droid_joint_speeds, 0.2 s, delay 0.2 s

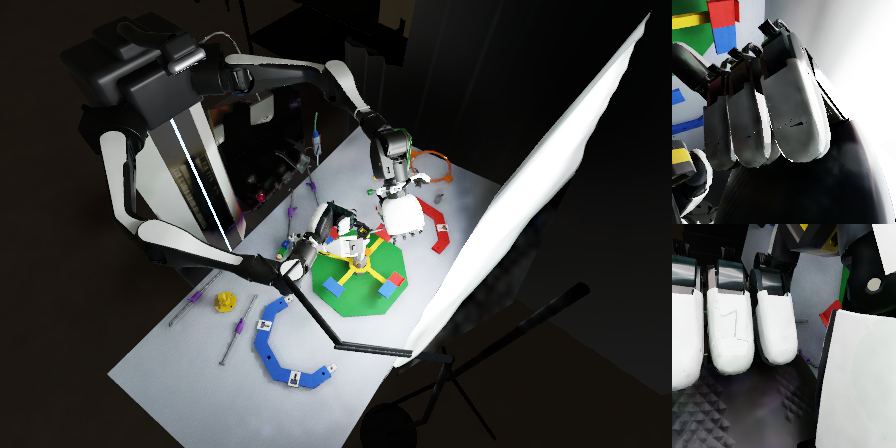R joints -11 -93 111 -96 77 -69, 524 112 234, 53 55 -65, 72 -70 -1, 31, tips 39 96 68, 40 40 73, 23 74 8, 39 72 -5, 53 72 -17. L joints -8 -79 98 -5 48 87, 552 195 201, -38 -22 -90, 87 -42 -27, 15, tips 31 -92 69, 31 -50 72, 20 -74 9, 32 -73 -5, 47 -73 -20. Camera 792 -290 1024, -36 40 -84, 74 67 0

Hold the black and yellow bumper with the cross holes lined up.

[0.00, 0.00, 0.00, 0.00, 0.00, 0.00, 1.00, 0.000, 0.000, 0.000, 0.000, 0.000, 0.000, 0.000, 0.000, 0.000, 0.000, 0.000, 0.000, 0.000, 0.000, 0.000, -0.02, -0.07, 0.01, 0.03, 0.11, -0.01, 1.00, 0.000, 0.000, 0.000, 0.000, 0.000, 0.000, 0.000, 0.000, 0.000, 0.000, 0.000, 0.000, 0.000, 0.000, 0.000]
